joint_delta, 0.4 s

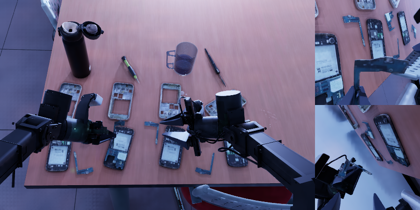R joints 9 96 54 -4 -56 80, 359 -101 133, 24 88 -41, -60 -20 -78, 32. L joints -20 105 72 -24 42 -12, 363 49 106, 14 -77 -62, -38 -62 69, 5. Camera 1 4 868, 51 -10 -86, -10 -99 6

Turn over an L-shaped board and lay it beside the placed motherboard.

R494495568297647291501 L453585670287331529495
